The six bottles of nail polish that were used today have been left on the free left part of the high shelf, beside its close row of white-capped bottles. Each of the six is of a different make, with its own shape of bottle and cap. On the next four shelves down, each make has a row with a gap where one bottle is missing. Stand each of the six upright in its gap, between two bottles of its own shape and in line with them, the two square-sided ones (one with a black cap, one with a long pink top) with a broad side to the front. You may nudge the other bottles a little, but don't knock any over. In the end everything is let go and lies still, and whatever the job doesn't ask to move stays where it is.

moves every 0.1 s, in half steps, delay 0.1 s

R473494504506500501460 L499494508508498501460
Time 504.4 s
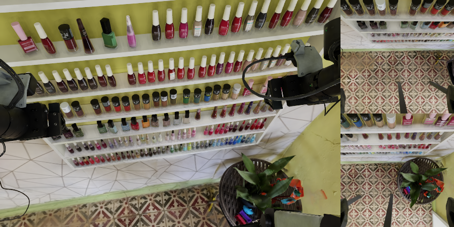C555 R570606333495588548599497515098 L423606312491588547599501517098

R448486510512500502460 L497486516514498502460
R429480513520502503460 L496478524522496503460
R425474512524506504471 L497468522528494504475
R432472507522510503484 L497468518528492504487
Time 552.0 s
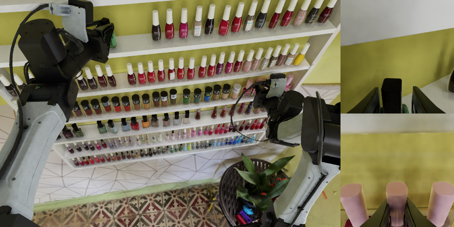C555 R581652388484510598599498516016 L458578370535501594594500465032

R506502501 L499506508
R506502501 L499506508
R504502501 L499508508
R504502501 L499506506
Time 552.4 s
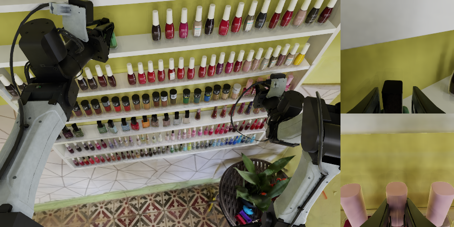C555 R582652388485510598599498515016 L458578370535500594594500465032

hold
hold
hold
hold
R500502498500500502514 L500500500502500500495
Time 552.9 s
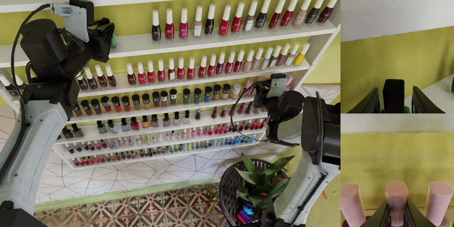C555 R582652388486510598599498515016 L458579371535501594594500465032

R500502498500500502510 L500500500502500500495
R500502498500500502505 L500504500500500500490
L500506500498500500490
L500506500498500500490
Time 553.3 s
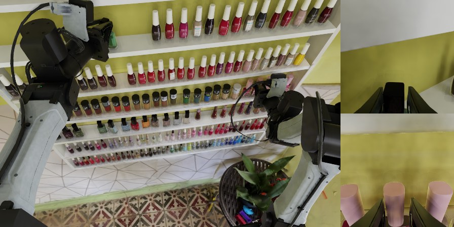C555 R582652388486510598599498514027 L458578371535499594594501465022

L500506500498500500490
L500506500498500500492
L500506500498500500495
L500506500498500500495
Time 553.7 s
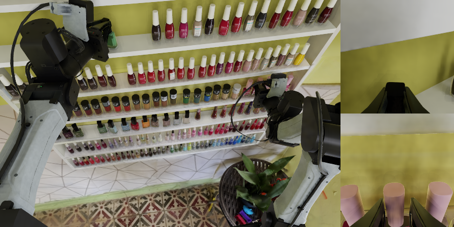C555 R582652388486510598599498514027 L458578371535499594594501465016

R503494492 L496490489498500500505
R504486486 L491476478
R503478478 L498474449
R503472468 L506474422
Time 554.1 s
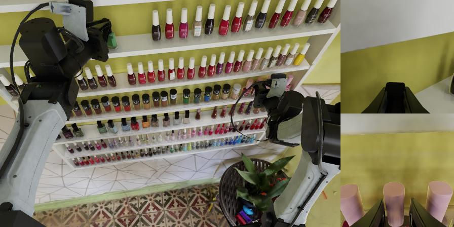C555 R582652388486511598599499514027 L458578370535501594594500465016

R505464466 L510476412
R506470452 L524478413504486501500
R506480436 L537486423502472498500
R506486424 L537494445502460498500
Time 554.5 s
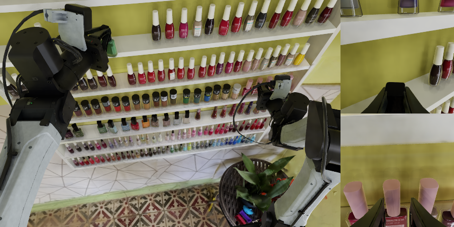C555 R584650383488511599599499513027 L462575357534501594594500466016

R504482424 L521496469502448498500
R499482433505494497500 L508502489500442498500
R497482443505494497500 L503506496498438498500
R494484463505494497500 L497506506498436500500
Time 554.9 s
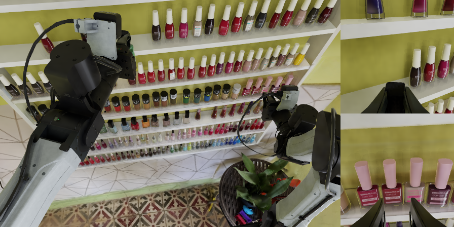C555 R586650372488512599599500512027 L473574351518500598598500482016

R493484479505494497500 L494504515498440500500
R492484489503494496500 L484488514502450498500
R494486489503496496500 L472470510509464495500
R494486489503496496500 L470462509511474494500
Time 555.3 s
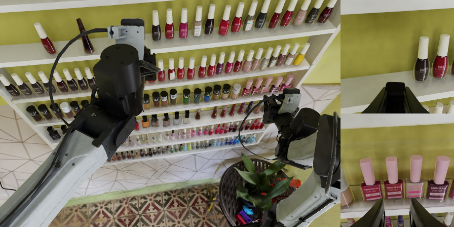C555 R586650370488511599599500512027 L477579354494504600600503506016

R494488489 L478464513509484495500
R495492491 L485472516507490497500
R497498493 L487474516507492497500
R498502498 L487474516507494497500
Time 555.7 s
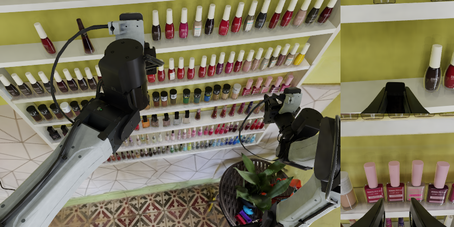C555 R585648369486510599599499514027 L475578356486503599599502513016

L488472514507494497500
L489472508507496495500
L487472504507496495500
L486472500507496497500
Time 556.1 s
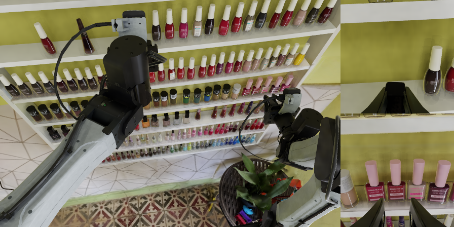C555 R585648368486511598599499514027 L476578358486503599599503514016

L486472500507496497500
L486474502507496497500
L488474502507496497500
L488480500507496497500
L492488501
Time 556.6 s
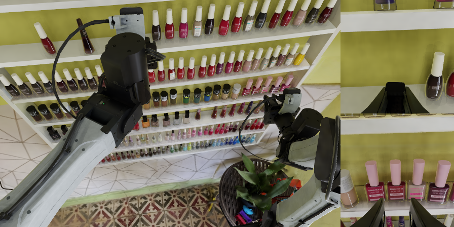C555 R585648368486511598599499514027 L475576358484501599599501516016

L496496499
hold
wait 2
L500496514
L500494526
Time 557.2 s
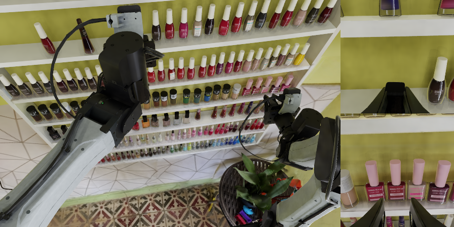C555 R585648368486511598599499514027 L474575359483500599599500517016

L499496544
L500502551
L502506539498506502500
L507508533498508502500
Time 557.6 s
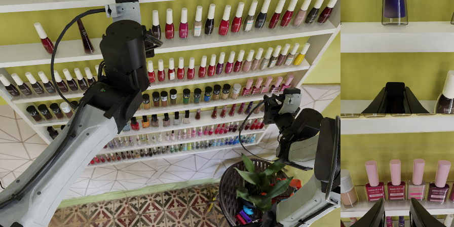C555 R585648368486511598599499514027 L472573365480499598598500520016

L507504530500508500500
L509506530500508500500
L508508524498506500500
L510512516498506500500
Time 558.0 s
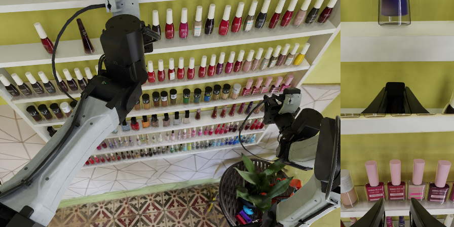C555 R585648368486511598599499514027 L471574370481500598598500519016

L510512512500506500500
L508516511500506500500
L509526509498506502500
L509536508495506503500
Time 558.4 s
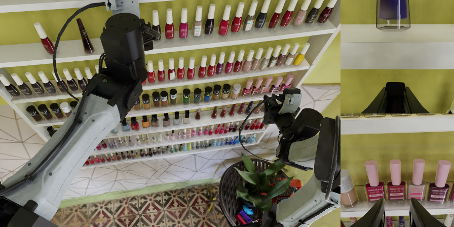C555 R585648368486511598599499514027 L471573371481498598598499519016

L511538508493506503500
L509544508491506505500
L509540506491506505500
L509540506489504504500
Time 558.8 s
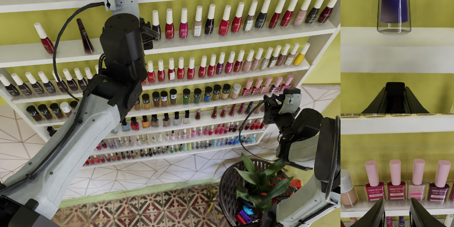C555 R585648368486511598599499514027 L471573371482496598598498518016

L511538506491504503500
L509538506491504503500
L509536506491504503500
L508522503493504503500
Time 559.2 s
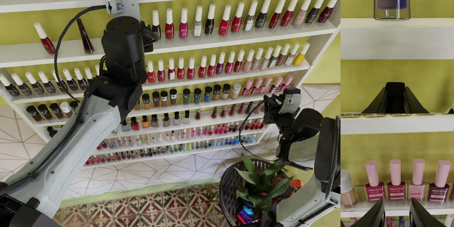C555 R585648368486511598599499514027 L472576372482498598598499518016

L506510501
L504506501
L502504500
hold
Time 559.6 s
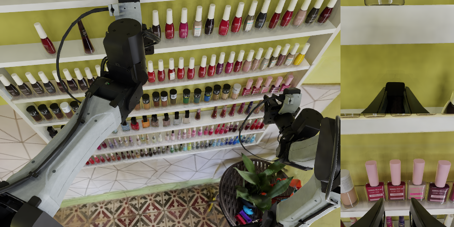C555 R585648368486511598599499514027 L472577372484500599599500516016

hold
hold
hold
hold
L500500500500500500514
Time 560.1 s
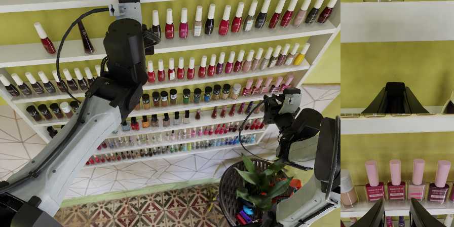C555 R585648368486511598599499514027 L472578372484500599599500516016

L500500500500500500513
L500500500500500500508
hold
hold
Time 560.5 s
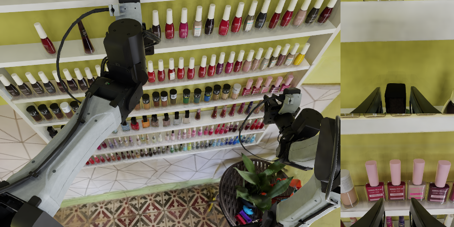C555 R585648368486511598599499514027 L472578372484500599599500516028

hold
L504484486
L508468475
L507460446
L511444417509500495500
L505438408511498494500
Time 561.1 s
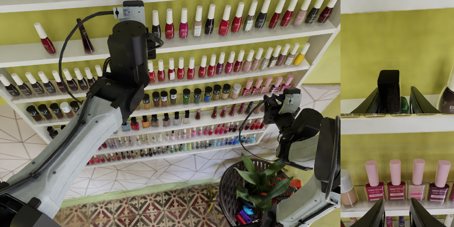C555 R585648368486511598599499514027 L474580370485505599599503515028

L496464408499496494500
L492494422487496494500
L496506439487496492500
L490506460484496487500
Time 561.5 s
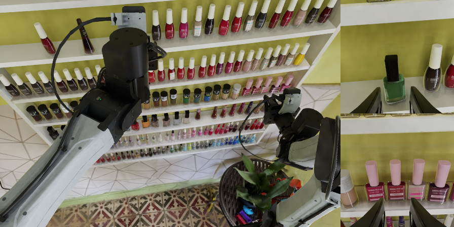C555 R585648368486511598599499514027 L476578357486510599599505513028

L488510476480496487500
L488494486486496486500
L493464503503496484500
L496464514506498487500
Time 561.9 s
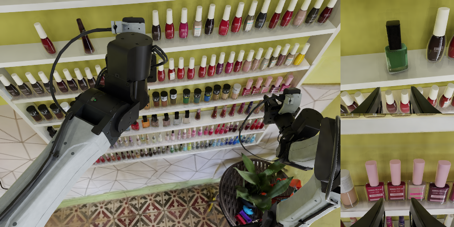C555 R585648368486511598599499514027 L475585353486525596599506513028

L497472520506498491500
L493474519505498493500
L493470517505498493500
L491470517507498493500
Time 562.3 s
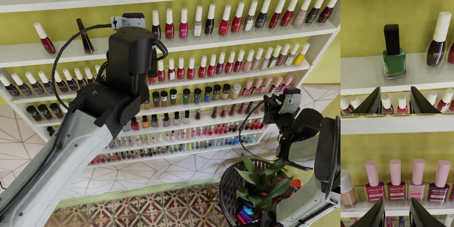C555 R585648368486511598599499514027 L475585356486527595599504513028

L492468515507498493500
L494468509507498493500
L495464503509500493500
L496464501509498493500
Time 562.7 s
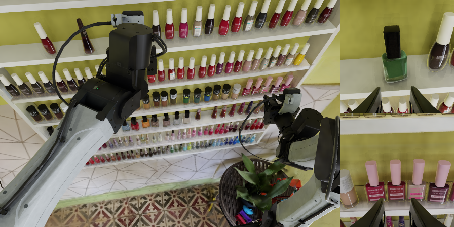C555 R585648368486511598599499514027 L475585358486527595599504513028

L494466501509498493500
L494466499509498493500
L494472499507498495500
L496478499505498497500
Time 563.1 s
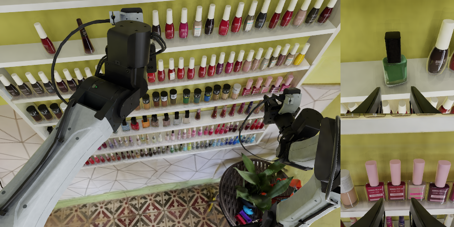C555 R585648368486511598599499514027 L475583358486526596599503514028

L496486499
L498496500
hold
hold
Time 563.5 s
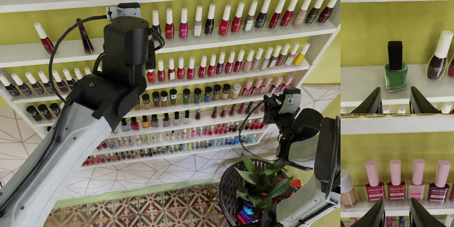C555 R585648368486511598599499514027 L474581358486524596599501514028

hold
L497502516500500500505
L497502534500500500505
L497500546
L503502547
L504500539
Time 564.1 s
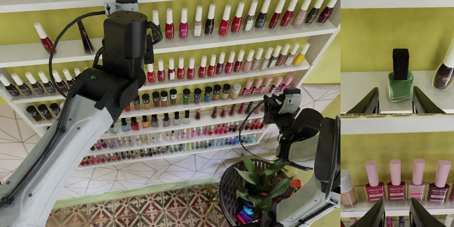C555 R585648368486511598599499514027 L473581363484524596599500517033

L506498525
L505498521
L505498519
L504500523
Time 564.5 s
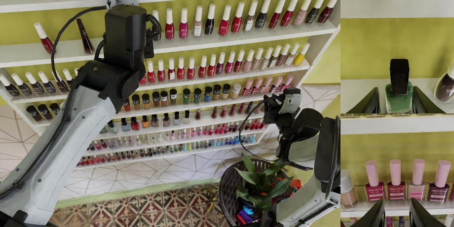C555 R585648368486511598599499514027 L472581367484525596599499516033

L504500523
L504502523
L505500521
L506500515
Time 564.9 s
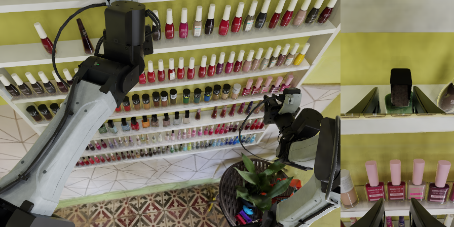C555 R585648368486511598599499514027 L472581370484524596599499517033

L507500509
L507502505
L505502505
L505502505
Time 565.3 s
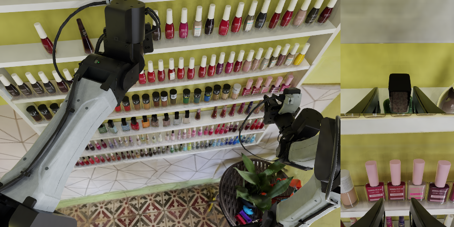C555 R585648368486511598599499514027 L472581371485524596599499516033

L504502503
hold
hold
hold
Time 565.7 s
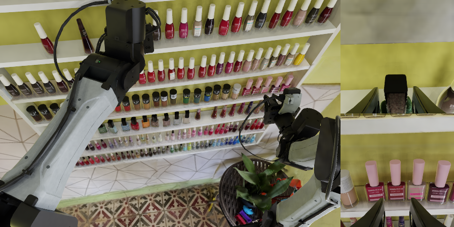C555 R585648368486511598599499514027 L473581372486524596599500515033

hold
R500500500500500500505 L500500500500500500495
R500500500500500500505 L500500500500500500495
L500500500500500500490
L500500500500500500490
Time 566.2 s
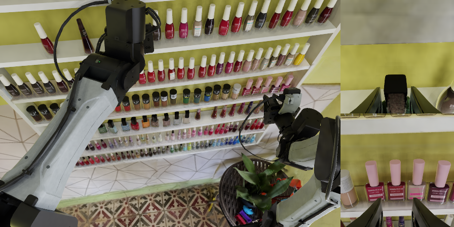C555 R585648368486511598599499514031 L473581372486524596599500515027

L500500500500500500490
L500500500500500500490
L500500500500500500492
L500502500500500500492
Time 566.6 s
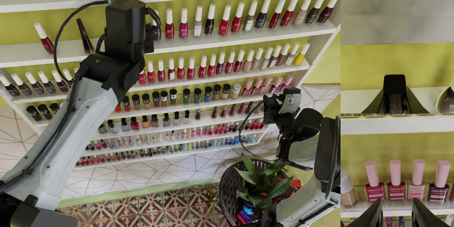C555 R585648368486511598599499514031 L473581372486524596599500514016

L500500500500500500495
L500502500500500500495
R472488496500496500500 L504486488500500500505
R445474491500494500500 L508470477
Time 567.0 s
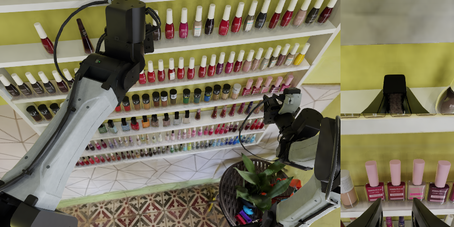C555 R585648368486511598599499514031 L473581372486524596599500514016

R453474492 L507470479
R447478488500496500500 L507472457
R442490483493496503500 L511484433
R428482480494494501500 L510488410
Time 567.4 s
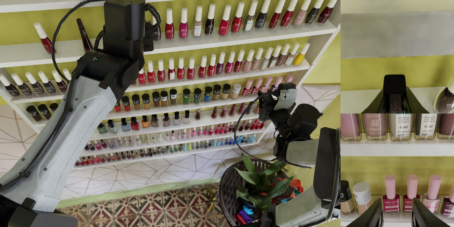C555 R577641368481509598598497519031 L473579370486525596599501514016

R426474480496496501500 L490506413
R428478480496496501500 L472532425500494498500
R432480481495498503500 L465554440498494498500
R434478483495498503500 L463568456496494497500
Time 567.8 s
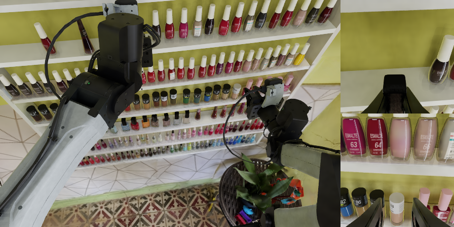C555 R563635366475510596597497526031 L473581358487524596599502513016

R433472485495498503500 L459570465496496497500
R435464490498498502500 L458570471
R434454494502498502500 L457572477
R434452494502500502500 L459574479
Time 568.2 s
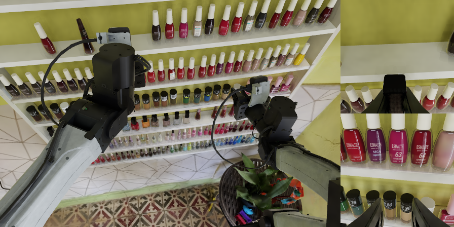C555 R550631363470513594595497531031 L467593354485525596599502515016

R436458494500500502500 L463576480496500497500
R436456494502500502500 L463576480
R436454494501500504500 L463574480
R436456492499498504500 L463574480496502501500
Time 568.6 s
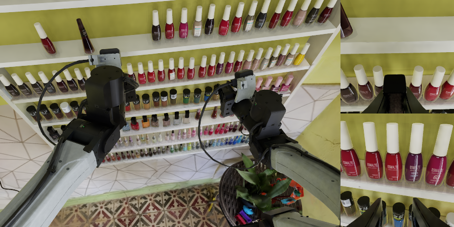C555 R537624361465514593593497536031 L460605353484526595599500516016

R436454492499498504500 L465576480494504501500
R434454494499498504500 L465576480494504501500
R432454493502498502500 L467576480496504499500
R432456493500498502500 L467576480
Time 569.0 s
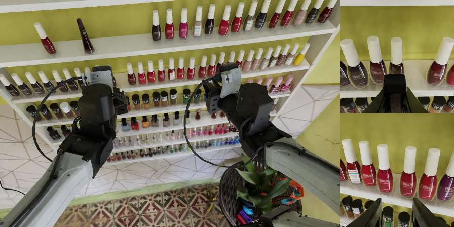C555 R524616359460514591591497541031 L453617351483527595598500517016

R432464495498498502500 L467578480496504501500
R432472497496498501500 L469580481494504501500
R430474497496498501500 L469582481494504501500
R428474497494498501500 L468590483492506501500
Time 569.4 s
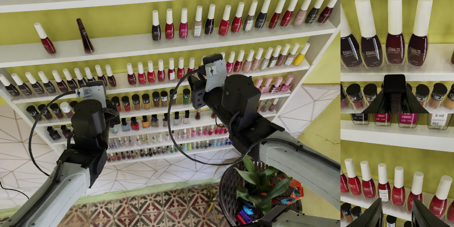C555 R512608356456513589589497545031 L446627350483526595598500518016

R428474497496498501500 L468598483490506500500
R427472499496498501500 L470600483488506500500
R425474498496498499500 L473598481488506500500
R425476498494498499500 L473596481490506500500
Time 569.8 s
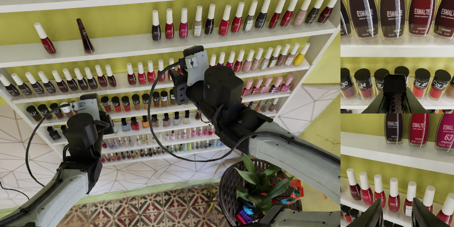C555 R500601354452513587587498549031 L439639349483527595598500518016

R426474496496496499500 L473596481490504500500
R424474496496496499500 L473598479488504500500
R424474494496496499500 L473596479488504500500
R422476496496496499500 L471596477490506500500
